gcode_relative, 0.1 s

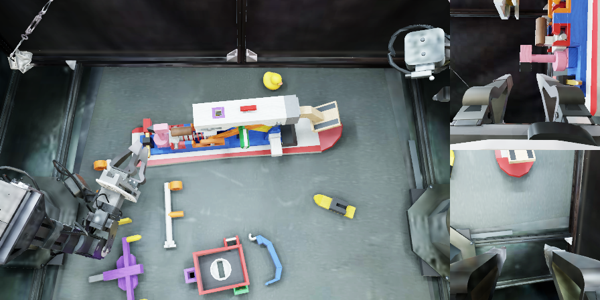R 207 -332 286, 19 9 -98, 98 -2 19, 39. L 147 212 104, 95 -30 3, 3 -2 -100, 34. Camera -127 -7 849, 35 5 -94, 3 -100 -4

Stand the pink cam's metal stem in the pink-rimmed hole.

T1 G91 G1 X0.0 Y0.0 Z0.0 A0.0 B0.0 C0.0 S38.8
T2 G91 G1 X1.4 Y-0.2 Z14.8 A-0.8 B1.3 C-0.4 S34.8
